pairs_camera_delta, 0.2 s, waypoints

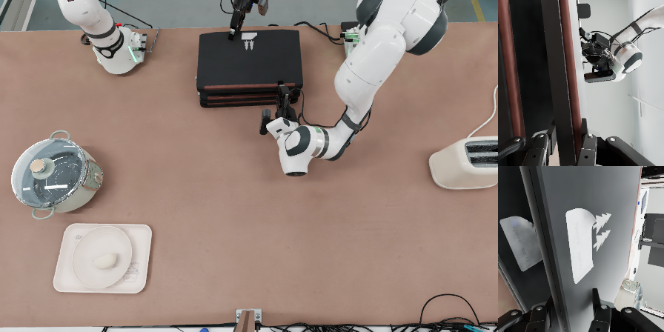R -69 -508 1185, -34 92 19, -6 18 -98, 42. L 115 -294 1101, -12 -92 39, 6 -39 -92, 30. Camera 1052, -2 -34 -94

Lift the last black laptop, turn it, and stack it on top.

R: position x=-8 y=+2 z=+6 rotation rx=-1.8 ry=-4.6 rz=+3.1 grip=-36 | L: position x=-4 y=-11 z=-2 rotation rx=-0.4 ry=-0.5 rz=-2.5 grip=-30
